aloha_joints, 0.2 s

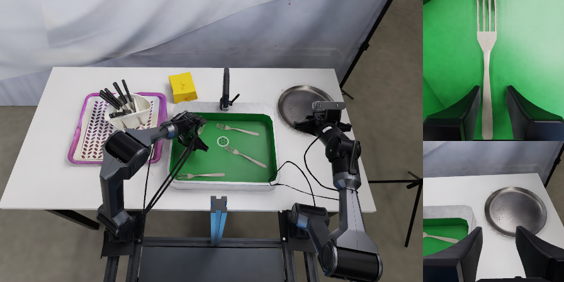R joints -4 52 -42 9 33 -11, 283 -338 266, 80 -6 -60, -8 -100 1, 39. L joints -39 114 -67 5 38 -7, 322 77 23, 19 -4 -98, -53 -84 -6, 32. Camera -170 3 974, 47 -1 -88, -2 -100 0
[-0.684, 1.989, -1.169, 0.094, 0.664, -0.127, 0.32, -0.071, 0.912, -0.729, 0.156, 0.570, -0.194, 0.39]

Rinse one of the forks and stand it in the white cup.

[-0.674, 1.995, -1.152, 0.108, 0.655, -0.146, 0.32, -0.071, 0.912, -0.729, 0.156, 0.570, -0.194, 0.40]
